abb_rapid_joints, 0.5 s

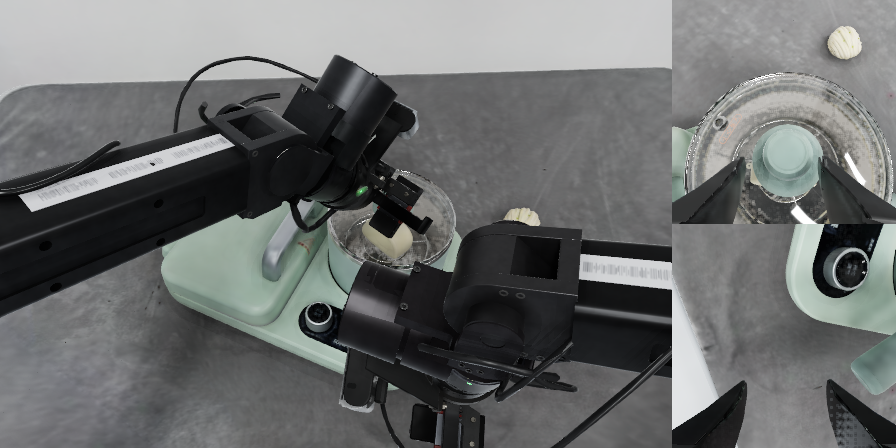R joints 67 83 67 -71 13 -11, 147 -94 142, 23 -7 -97, 95 -19 23, 46. L joints -46 104 89 -33 -1 0, 350 -52 191, 48 -45 -75, -70 -71 -2, 42. Camera -40 17 629, 62 -2 -78, -3 -100 0
T_ROB_R: MoveAbsJ [66.6,82.6,67.0,-71.0,13.0,-11.5], vmax, fine, tool0;
T_ROB_R: g_MoveTo 46.2;
T_ROB_L: MoveAbsJ [-46.4,104.0,89.3,-32.9,-1.0,-0.2], vmax, fine, tool0;
T_ROB_L: g_MoveTo 42.0;

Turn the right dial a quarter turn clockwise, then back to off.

T_ROB_R: MoveAbsJ [65.3,84.5,68.1,-69.7,12.9,-12.8], vmax, fine, tool0;
T_ROB_R: g_MoveTo 47.1;
T_ROB_L: MoveAbsJ [-40.0,93.7,75.1,-23.1,0.1,-1.0], vmax, fine, tool0;
T_ROB_L: g_MoveTo 41.7;
